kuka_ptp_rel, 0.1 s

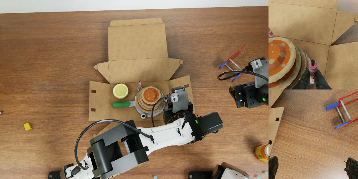R joints -26 69 63 -58 -23 -36, 278 -312 206, 54 16 -83, 26 -96 -2, 82. L joints -70 125 87 -44 -60 -78, 288 -92 82, 84 25 -49, 26 -96 -4, 7. Camera 17 12 867, 36 3 -93, 0 -100 -3

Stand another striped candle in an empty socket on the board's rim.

R: GRIP(81.7)
L: PTP_REL {A1 0.04, A2 0.03, A3 0.07, A4 0.03, A5 0.00, A6 0.02}
L: GRIP(0.0)
